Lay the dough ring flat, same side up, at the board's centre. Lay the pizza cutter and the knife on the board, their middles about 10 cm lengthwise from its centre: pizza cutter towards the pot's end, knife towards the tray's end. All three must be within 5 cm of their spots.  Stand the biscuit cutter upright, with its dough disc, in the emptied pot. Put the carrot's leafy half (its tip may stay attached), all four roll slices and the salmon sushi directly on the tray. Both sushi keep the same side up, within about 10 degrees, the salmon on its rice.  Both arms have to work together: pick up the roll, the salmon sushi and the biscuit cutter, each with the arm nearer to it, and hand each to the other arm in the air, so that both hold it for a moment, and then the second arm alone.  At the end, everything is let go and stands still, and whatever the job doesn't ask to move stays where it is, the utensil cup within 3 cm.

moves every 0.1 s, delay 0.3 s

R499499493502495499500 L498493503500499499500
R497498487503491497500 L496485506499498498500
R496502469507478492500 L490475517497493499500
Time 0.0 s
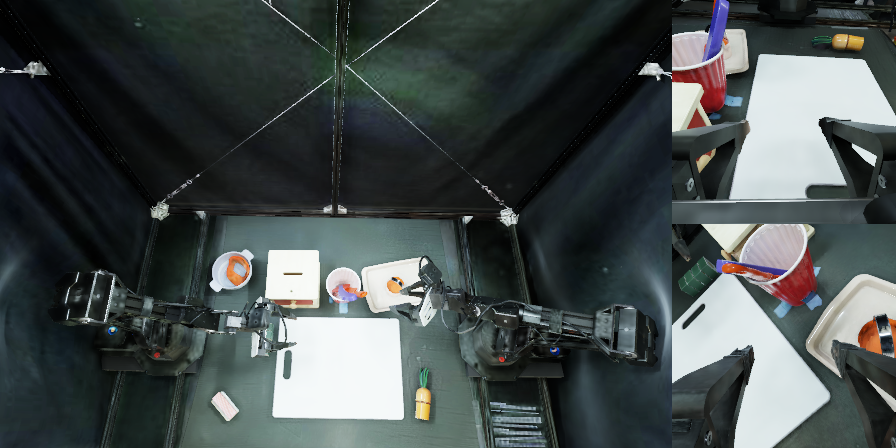C564 R545776321422557524553541574060 L479782301591541498501504600060

R495504455511468489500 L486470527496488501500
R498509439515456484500 L477473542493481507500
R503513430517449482500 L472475551489475510500
R511517429519444480500 L467481561485467514486
R516517432520443481500 L462489564481462517486
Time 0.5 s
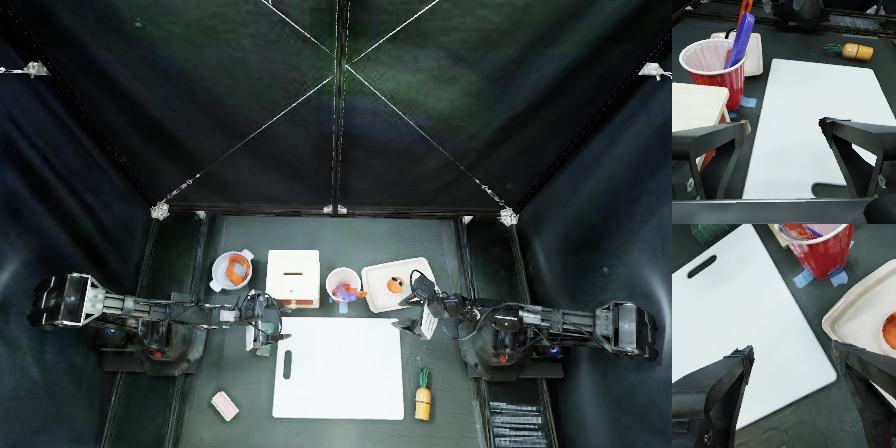C564 R546779308425566506533529590060 L475776307590542505491508599060

R521516437521443483500 L457498562476457519491
R523513441521443484500 L453504558473454519500
R526509447521443486500 L452511551470452518500
R527507451522443486500 L452517545468450518500
R524508461522448488500 L452520537468449517500
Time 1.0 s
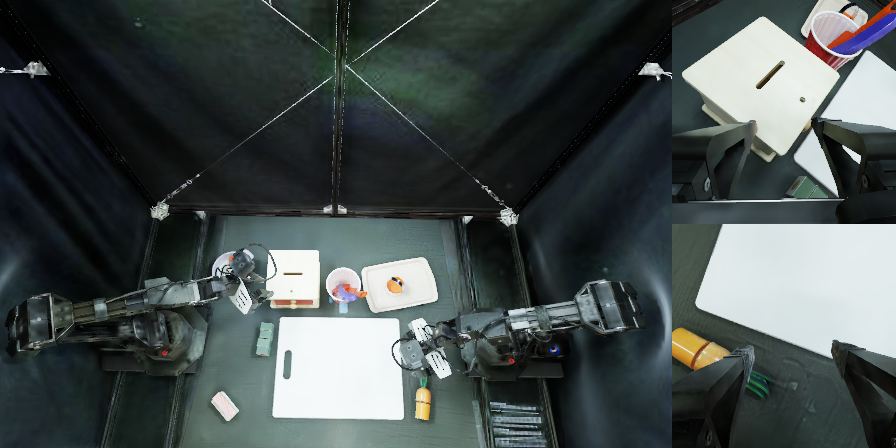C564 R555789276463590475447502585060 L455774335561572534431526567046

R521510470521454489500 L451521532469449516500
R514511482517466492500 L454522523472453514500
R507511489513476495500 L457523517474456513500
R501507495507487499500 L468521510479467510500
R497502497503494501500 L476518505484476508500
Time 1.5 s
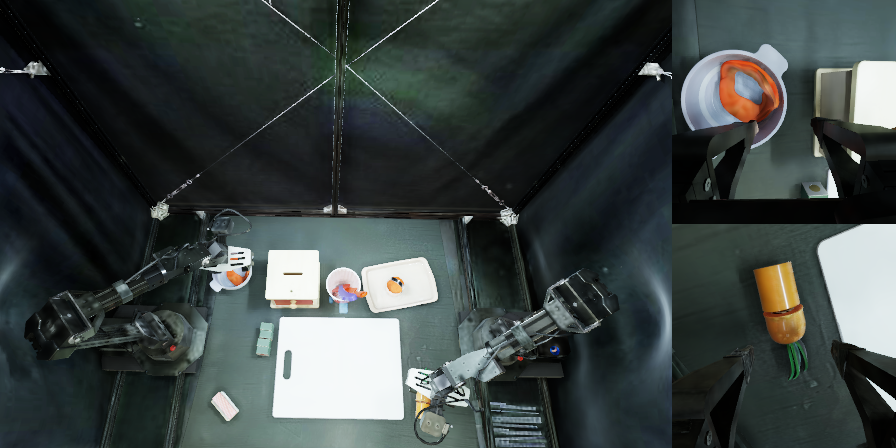C564 R567795261497599488405500530060 L434784349518596523402520493046

R495498498500497501500 L489511503492487504500
R495497497 L496505503497494501500
R495496497 L501500504
R495495497 L501499504
R495495497 L501498503
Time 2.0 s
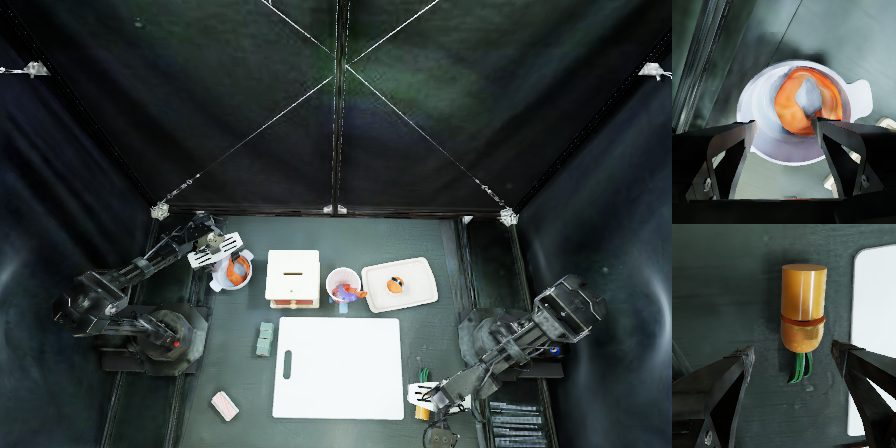C564 R569799260502600498401502514060 L422793351499600500412500452046

R495495497 L501497503
R496495497 L500497503
R495495497 L500497503
R495495497 L501497503
R495495497 L500497503
R495494497 L501497503
R496495498 L500497502
R497496498 L501497503
R497496499 L501497502
R497496499 L501497503
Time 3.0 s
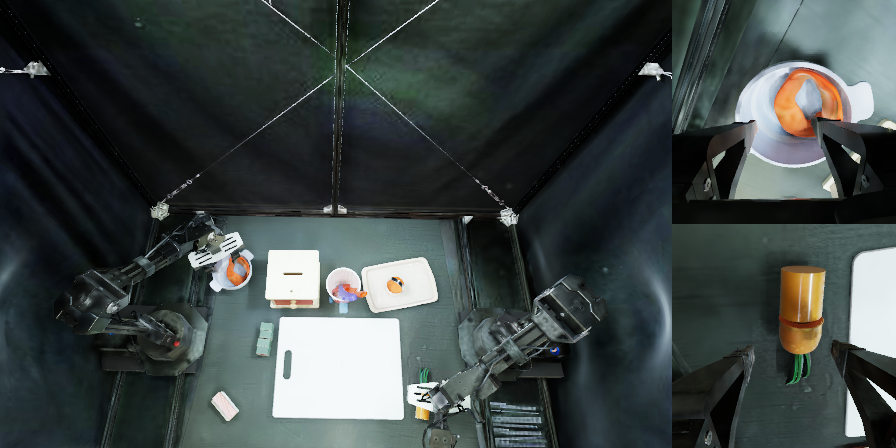C564 R569798259502600498401502513060 L422794351500600500413500451046

R497496499 L501497503
R497496499 L500497503
R497496499 L500497502
R497496498 L500497502
R497496499 L500497503
R498497499 L501497503
R498498500 L500497502
R498498499 L501497502
R498498499 L500497502
R499498499 L501497503
R499498499 L501497503
L501497503
R498501502500501501500 L500500502
R498504504501502500500 L500503502
R499512505 L499511502500500501500
R500520507 L498518501
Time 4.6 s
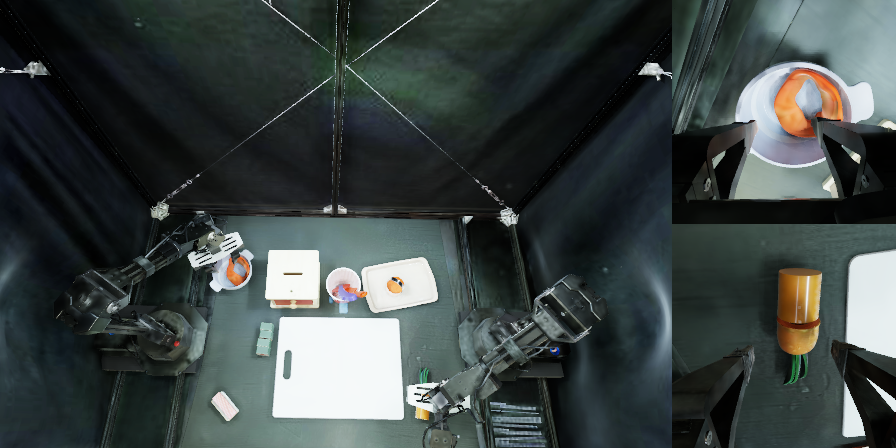C564 R568798259501600497401501513060 L422794351500600500413500451046

R500525507 L498525502
R501527507501502499500 L499529502
R501523505 L499529502
R501519504 L499526503
R502513503 L499519502501500500500
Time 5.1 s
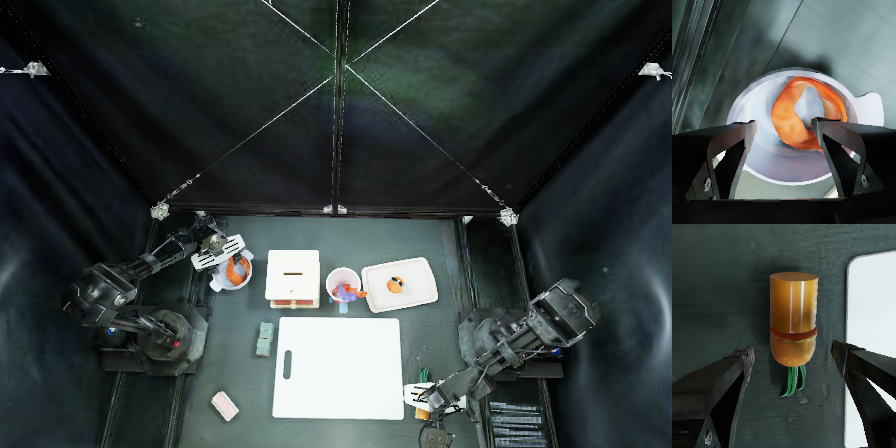C564 R567803259500600497401500514060 L422801352499600500413499451046

R503510504 L499514502
R504507504501500499460 L499510501501500499460
R503505504501501500460 L499509501500501500460
R505505505501500499460 L499503501500500500469
R505504505501500499460 L498502500500500500471
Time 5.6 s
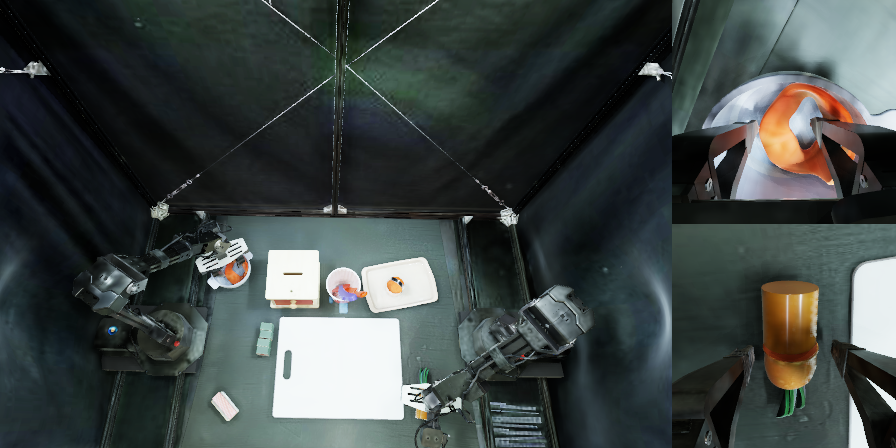C564 R566809259500600497401500515054 L423809353500600501413501451038

R504504505501501499461 L498501501500500500471
R503503503501500500461 L498501501500500500471
R503498505501501500490 L499495502
R501493507 L499490503501500500490
R500484520500502500490 L501477505
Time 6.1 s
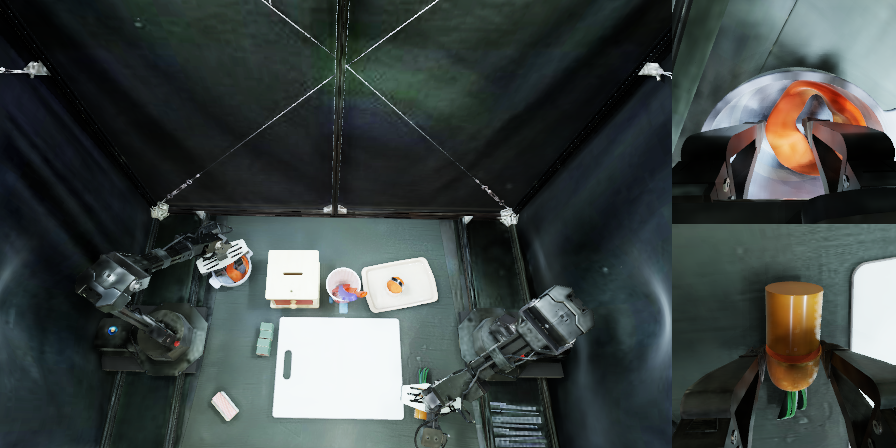C564 R566809259499600496401500515040 L423810353501600502413501451030

R498477531 L503466507503500498490
R502477552501503500490 L507453506503502498490
R508479566502503499490 L510444503503504498490
R516486577503504498490 L519437494503510498490
R522492581503504497490 L527434483502515499490
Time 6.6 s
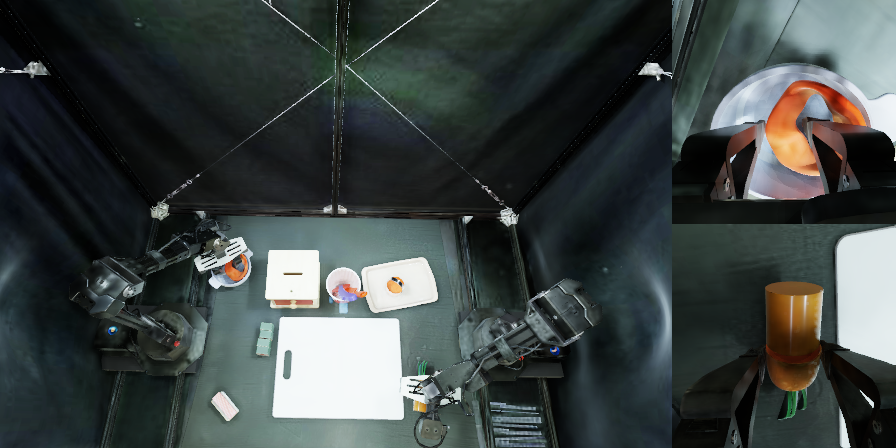C564 R564803266498600496401498515040 L423804353500600501413501451030

R526496580502503497490 L539439471501522499490
R529497579501503496490 L546444463500526500490
R526495576501503496490 L552459455499527501490
R524495573500503496490 L556468452500527500490
R513493571499501498490 L557481448500526500490
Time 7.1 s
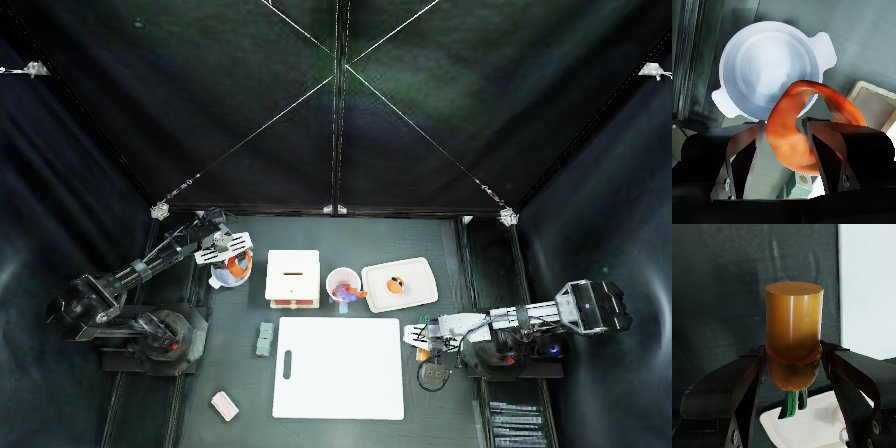C564 R570796302498600499401498516040 L435779345501600501404501472030

R503492571 L559488447500524500490
R495498564499500499490 L559493446500522499490
R491505557 L559496445500521499490
R491511541498500499490 L560497445500521498490
R492513530499500500490 L561497446500521498490
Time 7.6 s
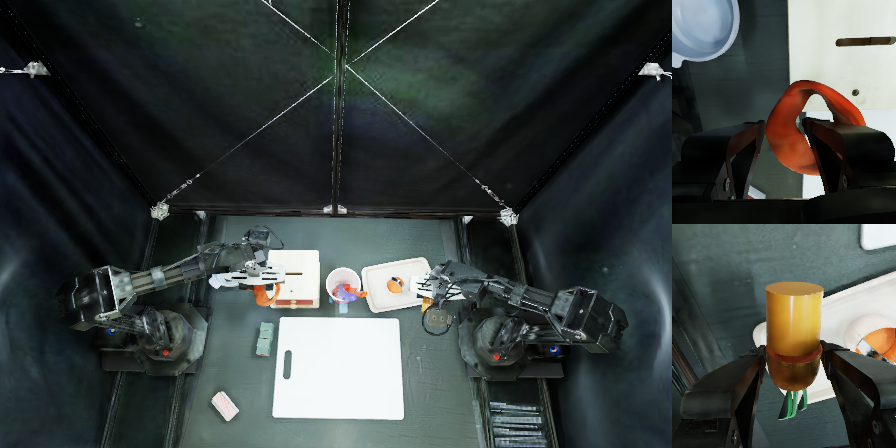C564 R574794331500600498401500516040 L456772325499600500400499507030

R495510516 L561500448500520498490
R498506508 L561503449500520498490
R499503503 L558513455500520498490
R500501502 L555521460500519498490
L546531470500515498490
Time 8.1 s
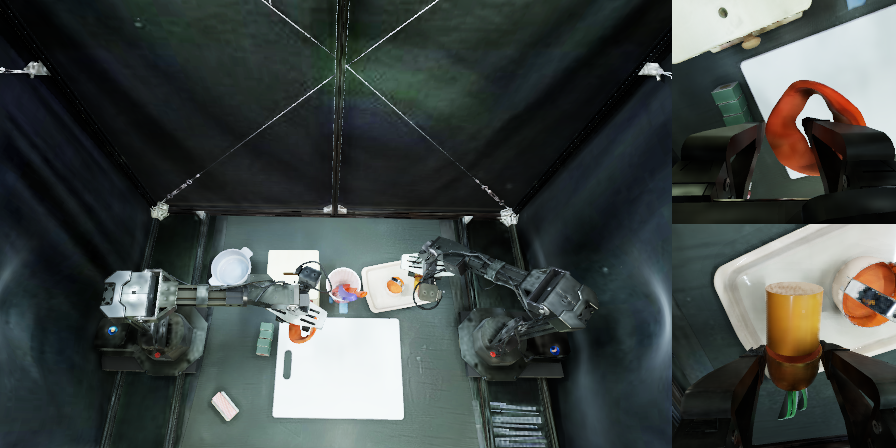C564 R570798345500600497401501515040 L482775302499600500407499538030

L538538478501512498490
L527534486501507497490
R502501500 L520525491500505496490
L514510495500503495490
L511500497500502495490
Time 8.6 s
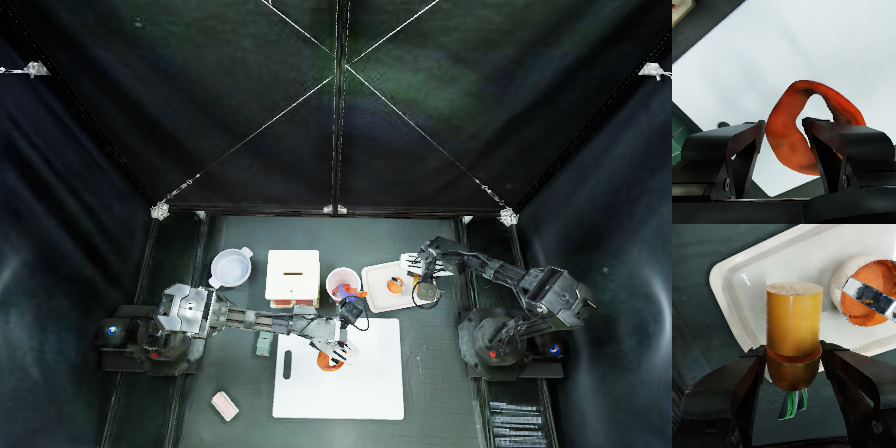C564 R570798345500600497401501515040 L501794288496600501419497558030

L508492497500501496490
L505491497500501497490
L504489497
L504489497
L504489498
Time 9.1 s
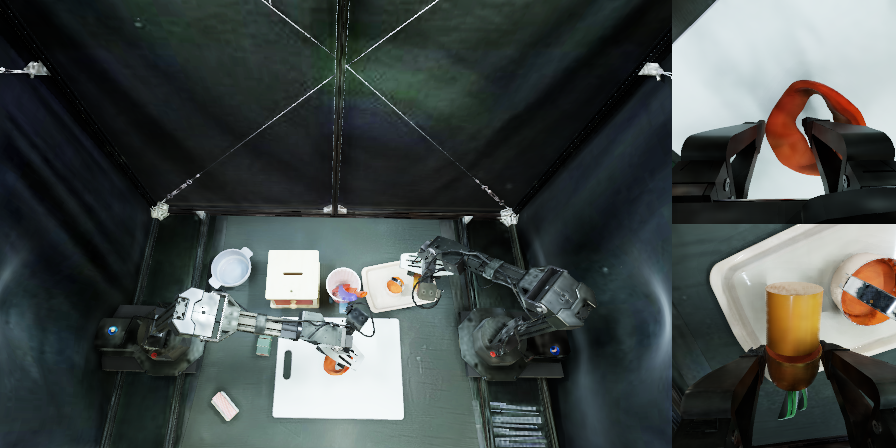C564 R570798346500600497401501516040 L504799288499600501420499560030

L504489498
L504488497500501497490
L504489497500501497490
L504489497
L504489498
L504489498
L503489498
L504489497
L503489497
L503489497
L504489498
L504489498
L503489499
L504489498
L504489497
L504489497
L503489498
L503489498
L504489498
L504489498
R502503499 L504491497500501497490
R503506499 L504494498
R504513497499500499490 L505502498
R506520496 L505507497500502497490
R506524496 L504512497500502498490
R505525497 L505512497500501497490
R503520498 L504507498500501497490
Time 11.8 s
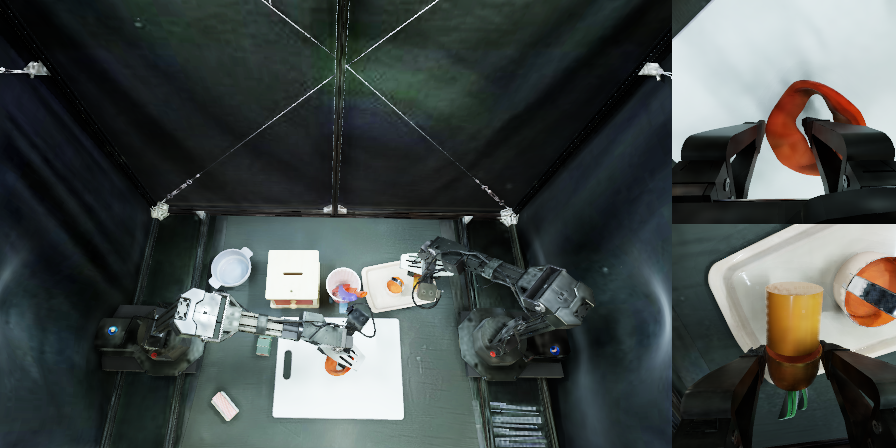C564 R570801346500600496401501516040 L505802287500600500420500560030

R502515498 L503502498500501497490
R502510498500500500515 L503496498500501498515
R503507497500500500515 L502495497500501498515
R502503497500500500513 L503491497500501498513
R502500497 L504488497
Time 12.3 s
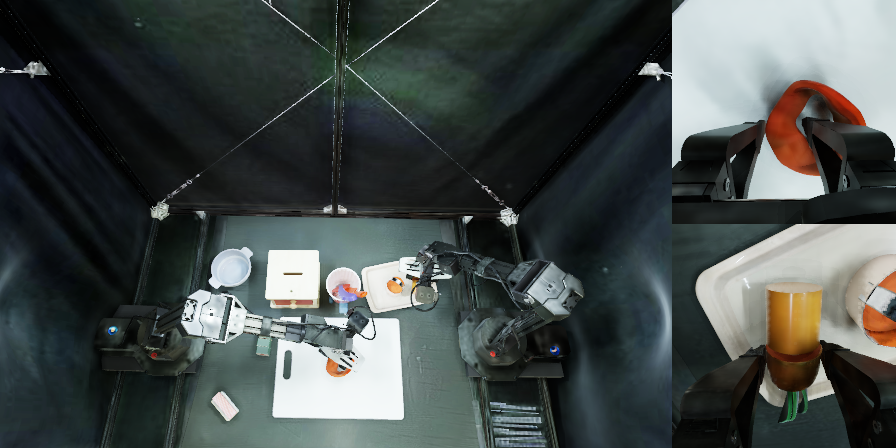C564 R571808346500600497401501516040 L506808287501600500420501560030

R501490498500501500500 L503479497500502497500
R499481500 L504469497500502497500
R494467504500510502500 L496454499500510496500
R491457505500519502500 L488440502500517495500
R485452503497533501500 L471433506501530494500
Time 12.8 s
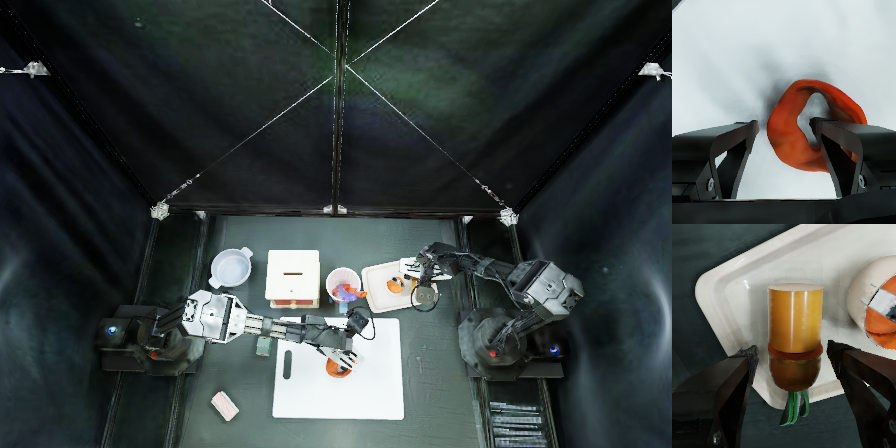C564 R571806346500600497401501516053 L505808287500600500420500560044

R480451500495543499500 L457435510501538495500
R473453496493550498491 L446439515502542494500
R467455492492552498491 L442443521502543493500
R463459489491552496494 L441447526502536493500
R459461486491551495500 L441449530502529494500
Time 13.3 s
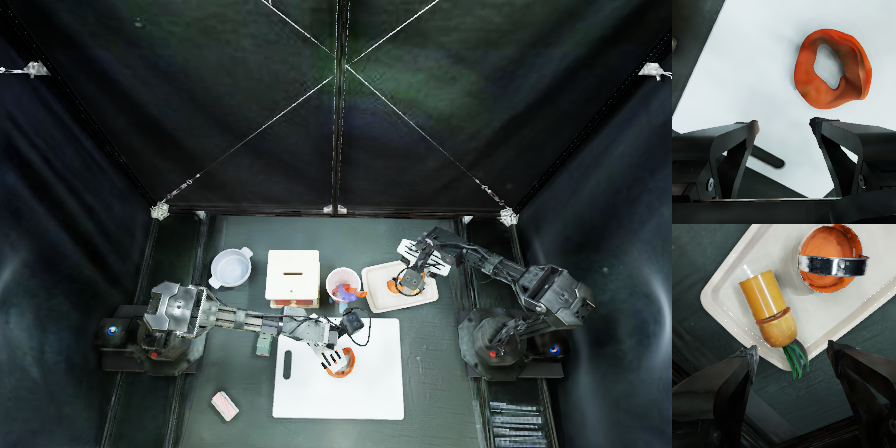C564 R565788347499600492425504566050 L491787290504600500457501590044

R454462483491550494500 L445455526502519496500
R452463480491548493500 L449461522501511497500
R452463477492547491500 L461471515501505499500
R452463475492546490500 L470479510
R454465473492544489500 L483487504500501500500
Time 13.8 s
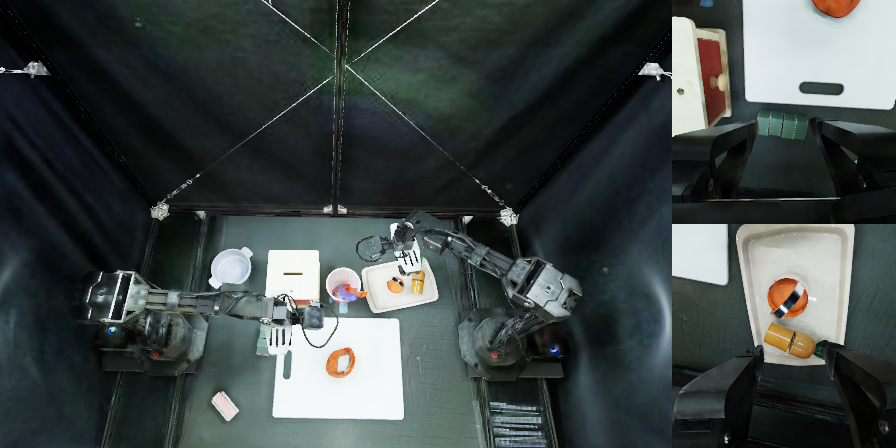C564 R550773343499598482492518598045 L469770300509600500498500600044

R457468470492543488500 L491492502
R465477471494537488500 L497495501
R471485472495531489500 L498495501
R480493477497520492500 L499495501
R487497483498513495500 L499495501
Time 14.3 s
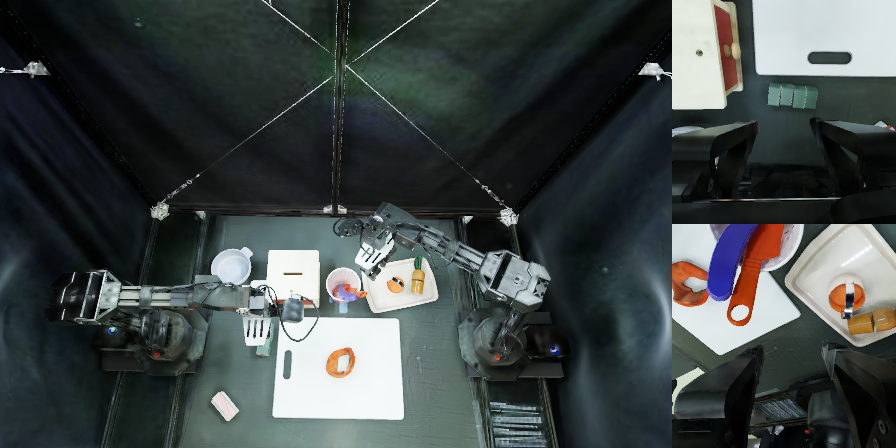C564 R530760332503595469569520570045 L459764303508600501501499600044

R492498490499506499500 L499495500
R495497495 L499495501
R496496496 L499495501
R497496496 L499495501
R497496497 L499496501
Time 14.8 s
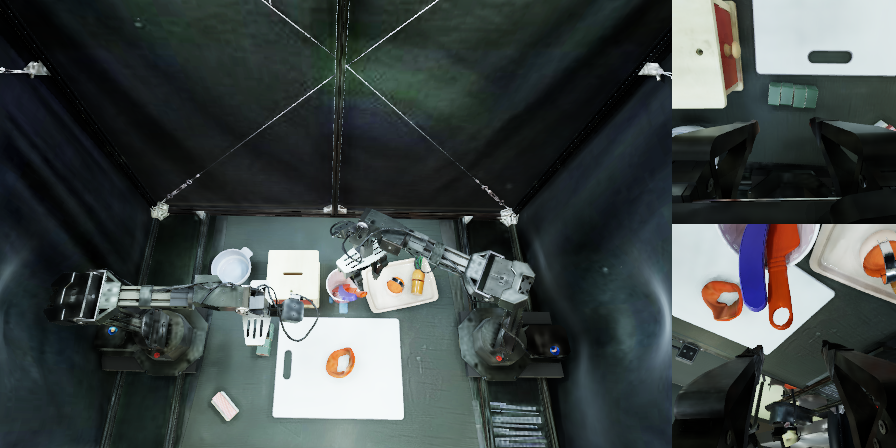C564 R526760326506594465583514553045 L459764303508600501501499600044

R498496497 L499495501
R497495497 L499495500
R497496496 L499496500
R497496496 L499495501
R498496497 L499495500
R498496497 L499495501
R497496496 L500495501
R497496496 L500496501
R498496497 L500496500
R498496497 L500495501
R497496496 L499495501
R498495497 L500495500
R498496497 L500496500
R497496496 L500495500
R498495496 L499496501
R498496497 L500496500
R497496496 L500495500
R498496497 L500496500
R498496497 L500496501
R498496497 L500495501
R497496496 L500495501
R498495496 L500495500
R498496497 L500495501
R498496497 L500495500
R498496498 L500495500
R499497495 L500495501
R500499492 L500495500
R500507488501499502500 L500495500
R501512484502499503500 L500495501
R501516484502499504500 L500495501
R501518487502500504500 L500496501
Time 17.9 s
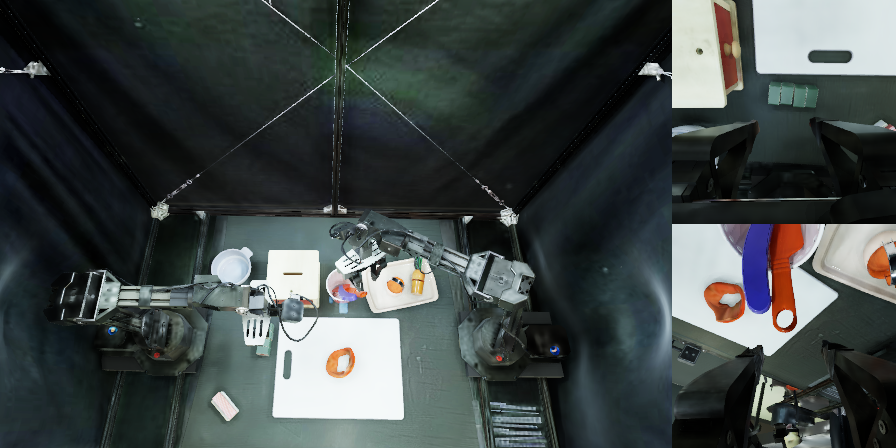C564 R525762325505594465584515553045 L459764303508600501501499600044

R500515490502500503500 L500495500
R499511493502499503500 L499495501
R499506494502499503500 L499495501
R500502495 L500496500
R501499496501499502460 L500495500
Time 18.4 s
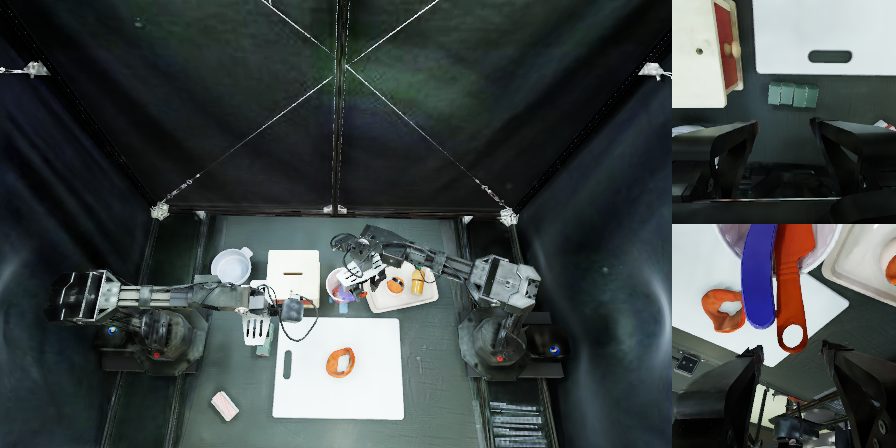C564 R525770321502594467584516552045 L459764303508600501501499600044

R501497497501499501460 L500495501
R501497497500499501469 L500495501
R500496496500499501477 L500495501
R500496497501499501477 L500495501
R501495497501499501477 L500495500
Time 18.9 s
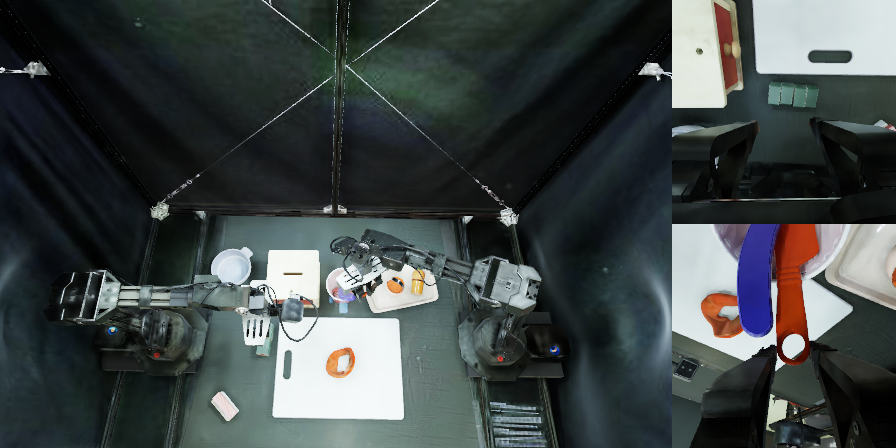C564 R525772320501595468584517552024 L459764303508600501501499600044

R502491496 L499495500
R503487495 L499496501
R506479491501499502490 L499496501
R508472489 L500495501
R511463487 L500495500
R512457487501500503490 L500495500
R512450486501500503490 L499495501
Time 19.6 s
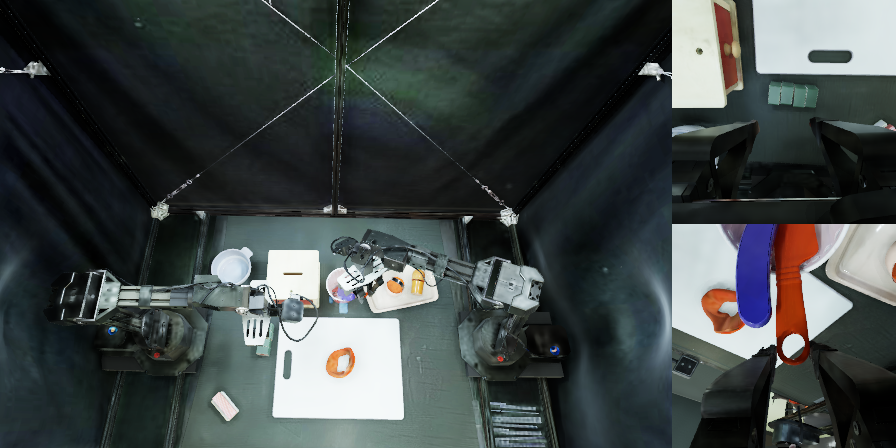C564 R525770319501595468583517553024 L459764303508600501501499600044

R511446487501500503490 L500495500
R511442485501500503490 L499495501
R510440483501500503490 L500495501
R510446474504502497490 L500495501
R510454466507504492490 L500495501
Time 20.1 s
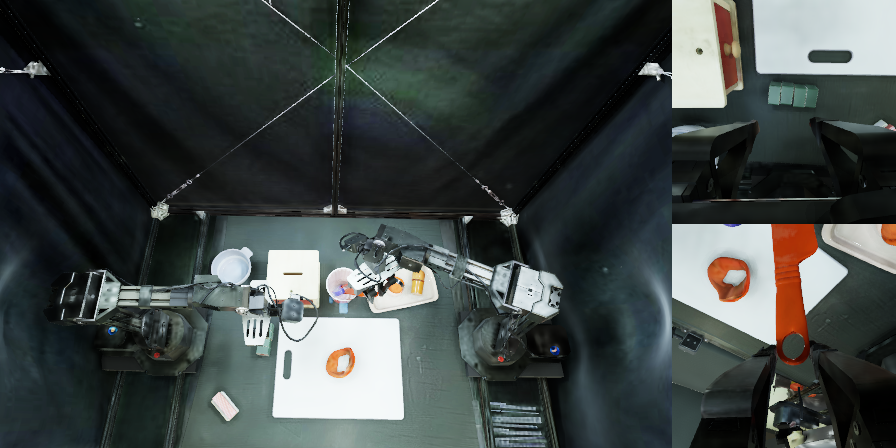C564 R531753315500595468583517552024 L459764303508600501501499600044

R508476455515510485490 L500495501
R507497449522515479490 L500496501
R504523447531519481490 L499496500
R503540449538520485490 L500495500
R501552452541517494490 L500496500
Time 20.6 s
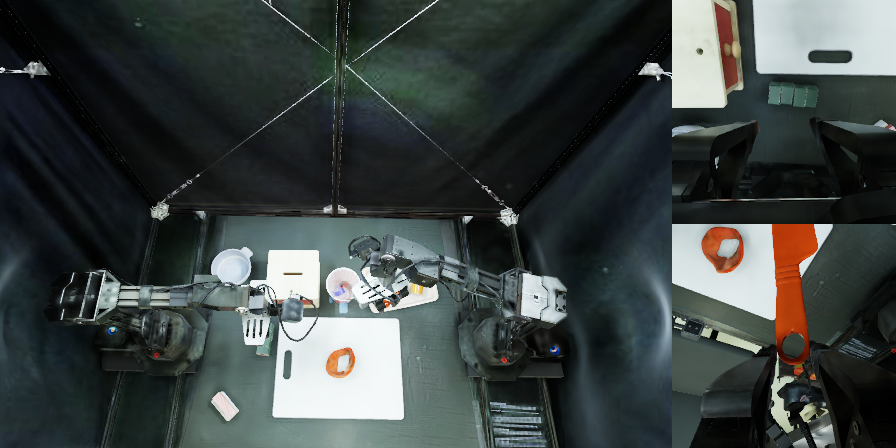C564 R535736302511597479590499543024 L459764303508600501501499600044

R500557454541513501490 L500497500
R498558455538508509490 L500496499
R496557456536505513490 L500496500
R494558462530501516490 L500496500
R493560466525499516490 L500496501
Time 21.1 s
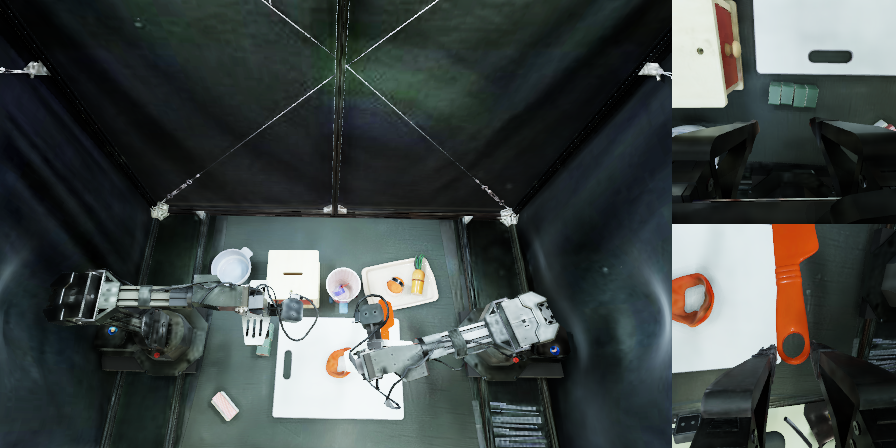C564 R535757277524591533596474503024 L459764303508600501501499600044

R492563476517498514490 L500496500
R492563482512497511490 L500497500
R494553491507497507490 L500497500
R496543495504497505490 L500497500
R497526499502498503490 L500496500
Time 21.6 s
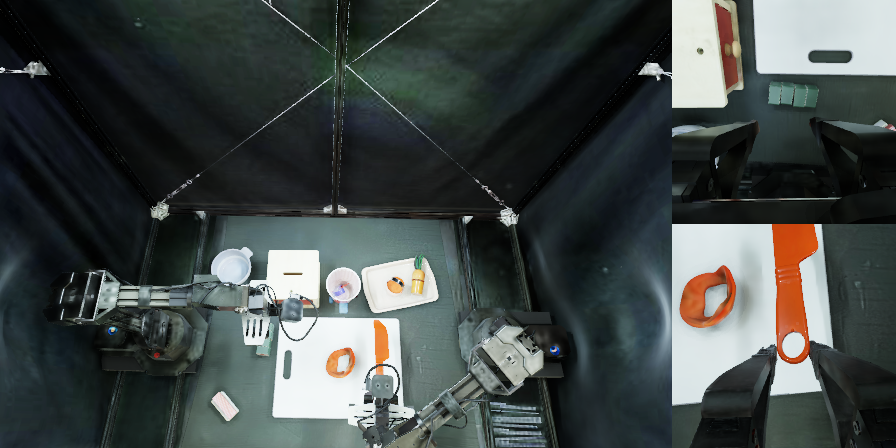C564 R532785262506579561600496496024 L459764303508600501501499600044

R499515500 L500497500
R500504500 L500497499
L500496500
R501499502 L500496500
R501499501 L500497500
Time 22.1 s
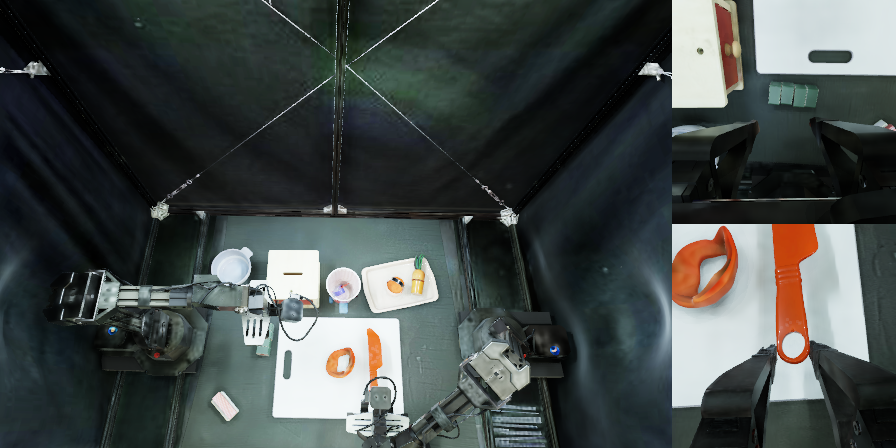C564 R531797260502578563600500497024 L459764303508600501501499600044

R501498501 L500496500
R501498501 L500496500
R501498502 L500496500
R501498501 L500496500
R501498502 L500497500
R501498501 L500497500
R501498501 L500496500
R501498502 L500497500
R501497501 L500496500
R501498501 L500497500
R501498502 L500496500
R501498502 L500496500
R501498502 L500496500
R501498501 L500496500
R501498501 L500496500
L500496500
R501498500 L501497500
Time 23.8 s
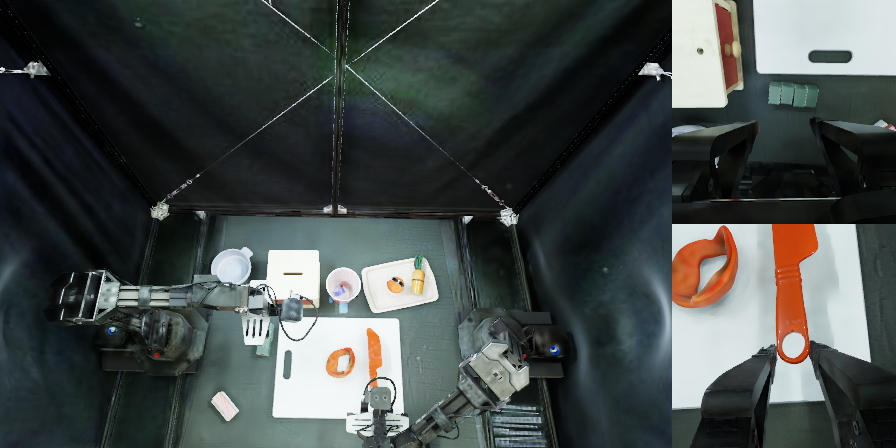C564 R531797260501577563600500498024 L459764303508600501501499600044

R501498500
R501498500 L501498501
R501498500 L501498501
L500498501
hold
R501502501
R501505501
R500513501501500500490 L502498500
R501521500
R500525501
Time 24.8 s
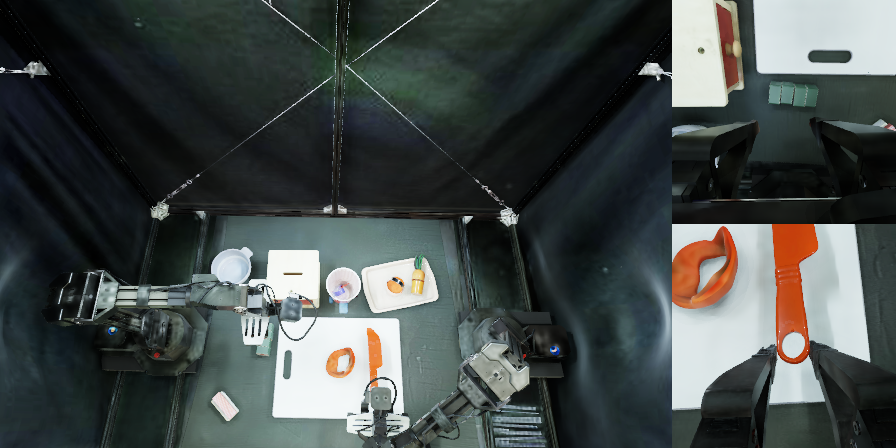C564 R531797261501577564600500498024 L459764304509600501501499600044

R501525501
R500519500
R500514500
R500509500500499500521
R500506501501499500521
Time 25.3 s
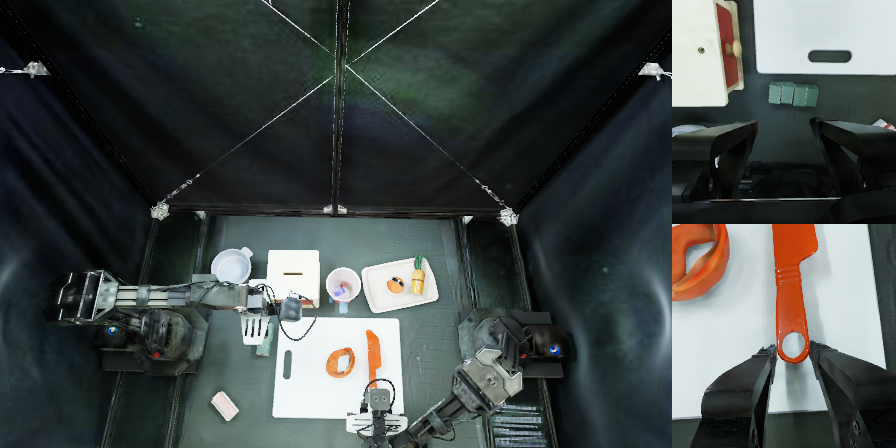C564 R531806261501576564600501498024 L459763304509600501501499600044

R500501499500499500517
R500499499
R500491497
R498482495
R498470504497499495500
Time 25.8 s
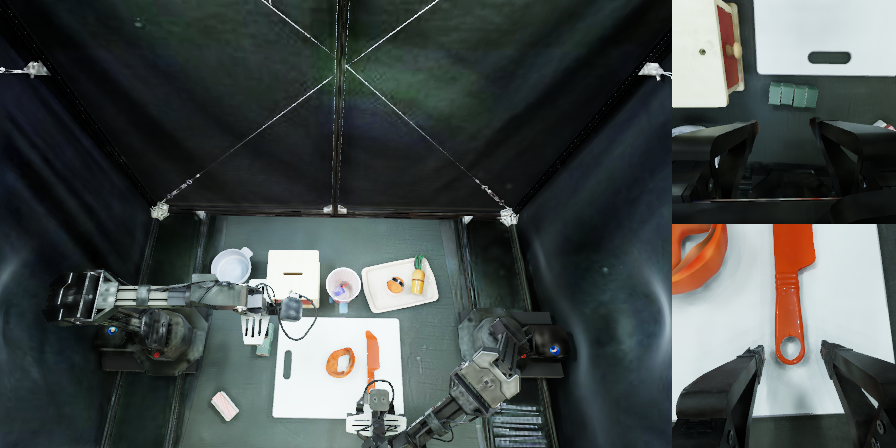C564 R531808261500576565600501498043 L459763304509600501501499600044

R498459514495499492500
R501456537490499485500
R504458556487498480500
R510464572482496477500
R516471576479494476500
